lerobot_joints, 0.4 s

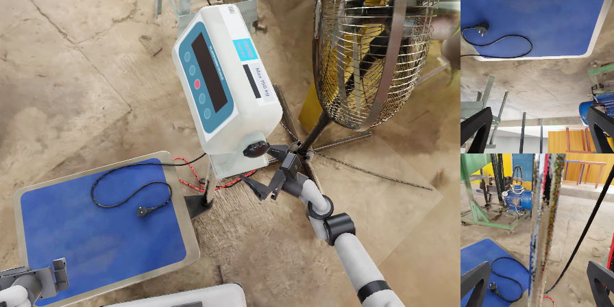R joints -63 100 -72 -114 83 -26 -46, 430 -262 605, 63 77 -8, 78 -63 5, 89. L joints 51 76 111 -141 16 -67 -85, 279 253 507, 56 -2 -83, -3 100 -5, 89. Camera 111 -87 1440, 38 -14 -91, -17 -98 8
{"right_j1.pos": -63.0, "right_j2.pos": 100.5, "right_j3.pos": -71.5, "right_j4.pos": -113.7, "right_j5.pos": 82.9, "right_j6.pos": -26.0, "right_j7.pos": -45.6, "right_grip.pos": 99, "left_j1.pos": 51.3, "left_j2.pos": 76.2, "left_j3.pos": 111.0, "left_j4.pos": -140.7, "left_j5.pos": 16.0, "left_j6.pos": -66.7, "left_j7.pos": -85.0, "left_grip.pos": 99}

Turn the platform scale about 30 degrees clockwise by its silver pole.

{"right_j1.pos": -61.6, "right_j2.pos": 99.1, "right_j3.pos": -72.8, "right_j4.pos": -113.9, "right_j5.pos": 85.6, "right_j6.pos": -29.5, "right_j7.pos": -44.0, "right_grip.pos": 99, "left_j1.pos": 51.3, "left_j2.pos": 76.2, "left_j3.pos": 111.0, "left_j4.pos": -140.7, "left_j5.pos": 16.0, "left_j6.pos": -66.7, "left_j7.pos": -85.0, "left_grip.pos": 99}
